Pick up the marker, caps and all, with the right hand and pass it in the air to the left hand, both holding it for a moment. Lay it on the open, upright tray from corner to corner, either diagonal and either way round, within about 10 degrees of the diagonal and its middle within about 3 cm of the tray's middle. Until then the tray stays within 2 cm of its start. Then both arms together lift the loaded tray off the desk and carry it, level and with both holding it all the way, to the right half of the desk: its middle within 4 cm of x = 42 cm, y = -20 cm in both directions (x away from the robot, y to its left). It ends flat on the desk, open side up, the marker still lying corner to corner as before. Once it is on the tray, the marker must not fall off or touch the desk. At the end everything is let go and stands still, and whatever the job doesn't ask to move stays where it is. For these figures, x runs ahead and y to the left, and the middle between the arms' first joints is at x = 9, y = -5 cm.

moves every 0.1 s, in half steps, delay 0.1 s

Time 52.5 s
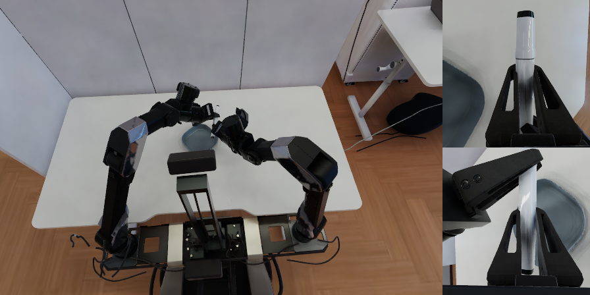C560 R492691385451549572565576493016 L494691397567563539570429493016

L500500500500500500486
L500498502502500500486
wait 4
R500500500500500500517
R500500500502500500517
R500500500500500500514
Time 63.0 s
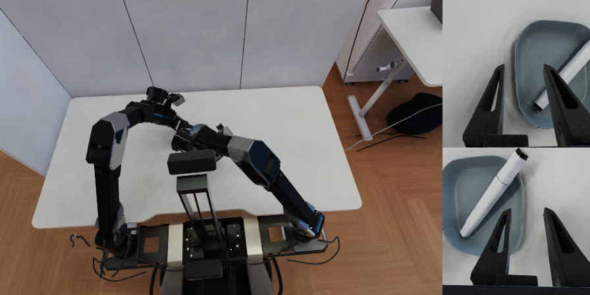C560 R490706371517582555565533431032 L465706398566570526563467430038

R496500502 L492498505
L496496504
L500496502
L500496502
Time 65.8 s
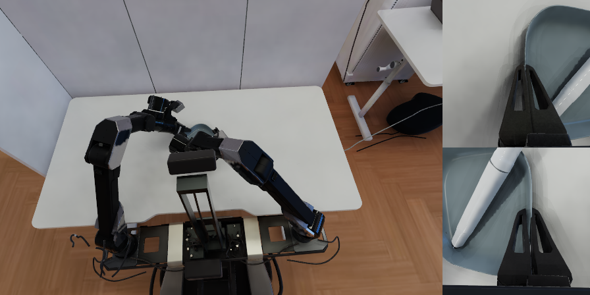C560 R486715374515581556564535432005 L465714397566569529566465434002

R504504498
R502502498
hold
hold
hold
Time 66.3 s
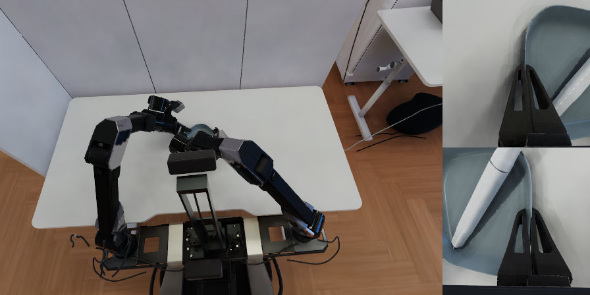C560 R486715374516581556564535432005 L465714397566569530566465434002

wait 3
R504488498 L502488498
R504476498 L504476498
R520450498 L520448498
R532428499 L538426497
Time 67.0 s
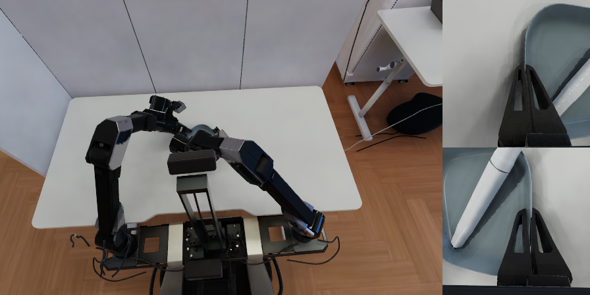C560 R488714373517582554566531432005 L466714396565571528567465434003

R552428496506502504496 L556422497504500494498
R565434495505502506496 L566428498506500495498
R550450496503502506496 L550450496506502495498
R555460495503502506496 L555460495506502495498
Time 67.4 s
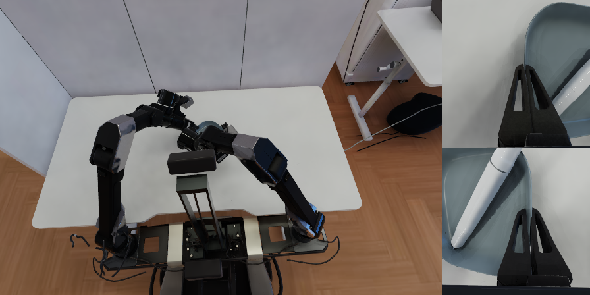C560 R497705372518582555567531432005 L475705394564572527567465435003

R563468495505502508496 L567464492504502496498
R555472495503504506496 L557470495504502494498
R561474493503504506496 L559474495504502494498
R565482495505502506496 L569480492504502494498
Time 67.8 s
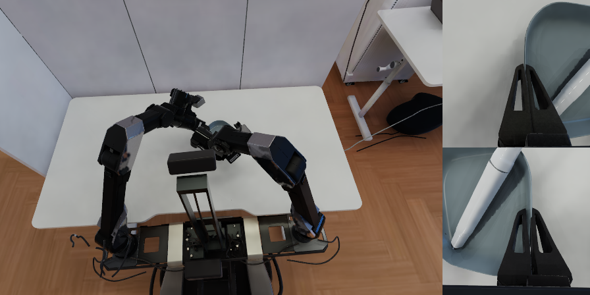C560 R507702370518582555566531432005 L485702392564572528567466435003

R557484495503502506496 L559480493504502494498
R559488493503504506496 L559488493504502494498
R563496495505504506496 L567492492504502494498
R555498495503504506496 L557494495502500494498
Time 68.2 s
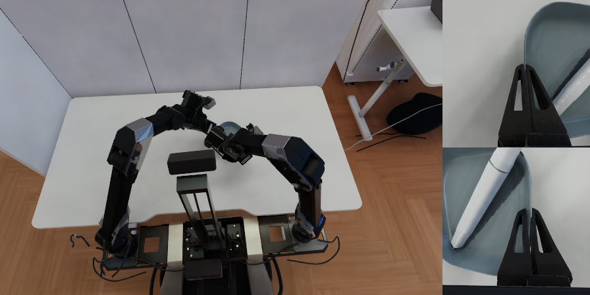C560 R518703368517582555567531432005 L496703391564572528567466434003

R555506495503504506496 L555504495502500494498
R548514498507502507496 L555508495504502494498
R546514498505504506496 L549508494502502494498
R534516497504504504496 L534512497
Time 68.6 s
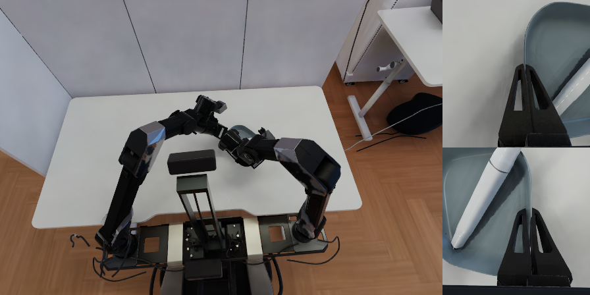C560 R528707366517582554567531432005 L506707389564572528567466434003

R520514504506504504496 L524512500
R514516505506504504496 L520512500
R510514505506502504496 L516508499
R508510505506502504496 L512504499
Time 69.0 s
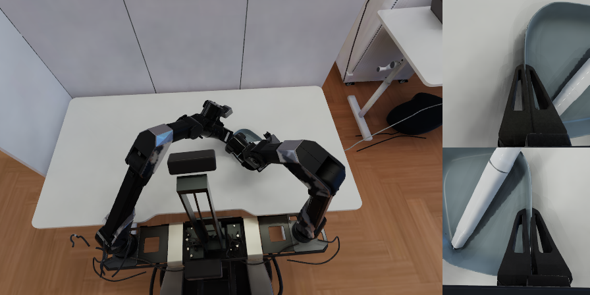C560 R532712366517582554566531432005 L510712388564571528567466434003

R506506504506502504496 L510502499
R506506504504502504496 L510502499
R503500506504502504496 L508496501
R502504504504504504496 L508496501
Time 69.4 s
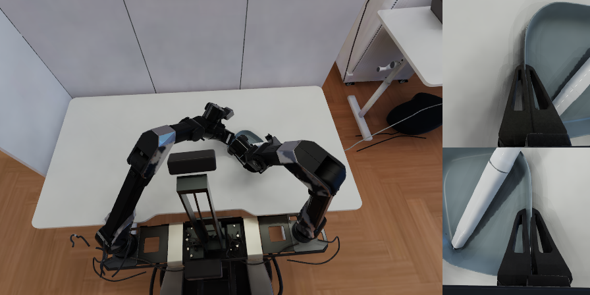C560 R533715366517582555566532432005 L511714388564571529567466434003

R502508504504504504496 L506502500
R500508502 L506502500
R500506502 L504502498
R500504502 L504502496
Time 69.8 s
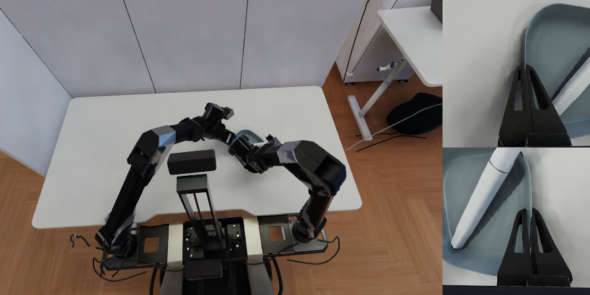C560 R534715366516581556565534432005 L512714389565570530567466434003

R500504502 L502502496
R500504502 L502502496
L502504496
L502502496
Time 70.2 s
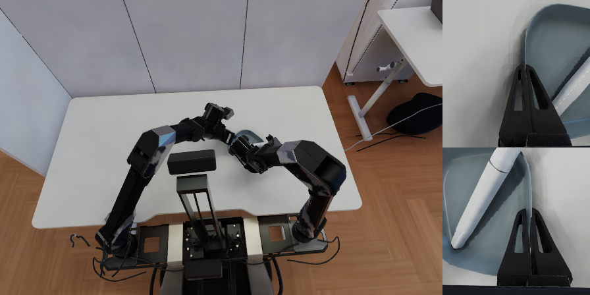C560 R534715366516581556565534432005 L512714389565570530567466434002

L502502498
L502504498
hold
R500502500500500500522 L500502498500500500525
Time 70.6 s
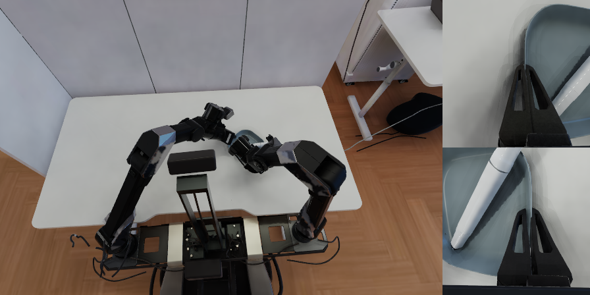C560 R534715366516581556565534432005 L512714389566569530566466433002

R498502500500500500522 L500502498500500500525
R498500504502502502515 L500500500500500500517
R496496506 L500490504
R496496504 L500490502
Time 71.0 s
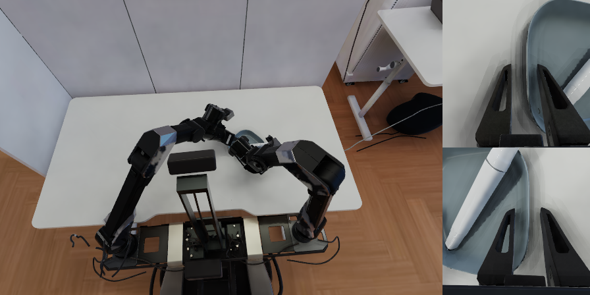C560 R534716366517582555566532432025 L512716389565570529566465434025

R498496504 L500492502
R496496504 L500492500
R502474496 L492472505
R507450489 L485450513
R506416470505500506500 L468416519
R501388460509500511500 L450398526
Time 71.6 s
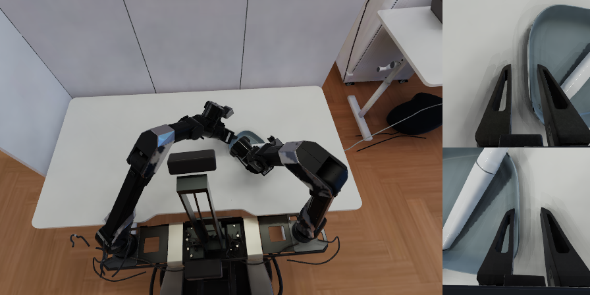C560 R537714362521583552566527430025 L510711389565571528566465434026

R494396455511498511500 L444410521
R489412459511498511500 L447428516
R486446475509496509500 L469464505
R484468495509496509500 L488488503
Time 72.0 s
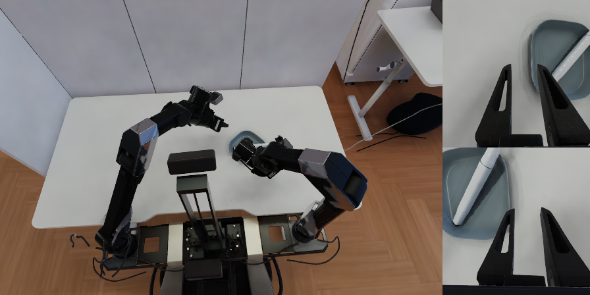C560 R539700354521583552565528430025 L501696392566569530566465433026

R490482503507498509500
R492484505505500506500
R494486505505500506500
R492486505505500506500
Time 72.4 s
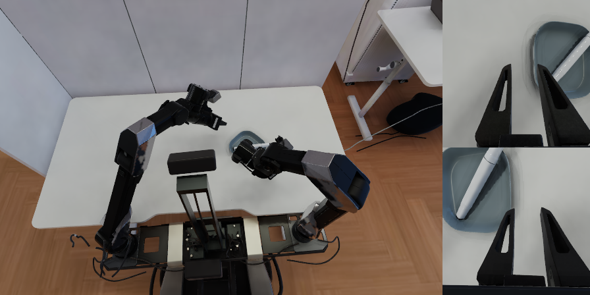C560 R538698353519583553566529431025 L500695393566569530566465434026

R496490504504500504500
R498494502
R498496502
hold
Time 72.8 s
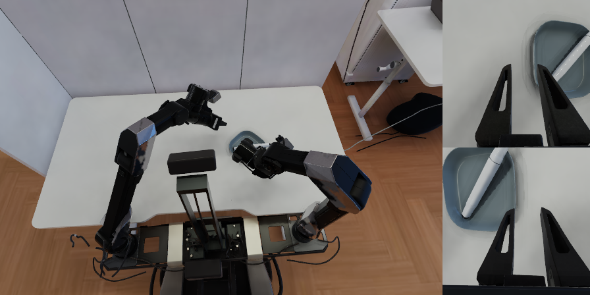C560 R538697353517582554565532431025 L500695393566569530566465434026

hold
hold
hold
hold
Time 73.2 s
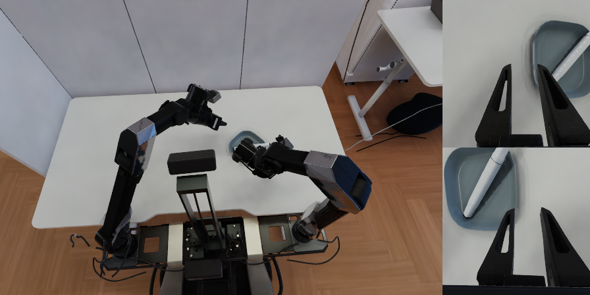C560 R538697353517582555565532431025 L500695393566569530566465434026

hold
hold
hold
hold
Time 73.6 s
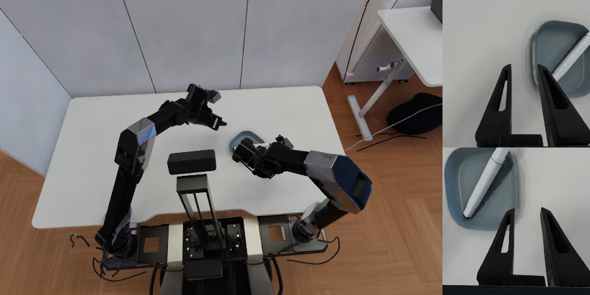C560 R538697353517582555565532431025 L500695393566569530566465434026

hold
hold
hold
hold
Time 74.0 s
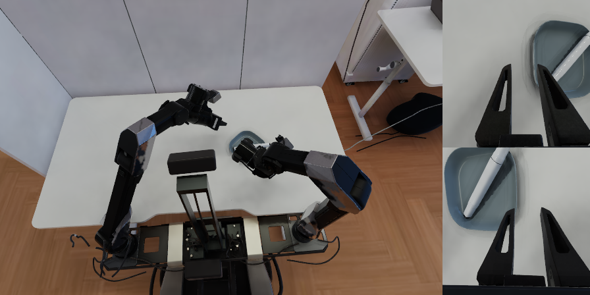C560 R538697353517582555565532431025 L500695393566569530566465434026

done
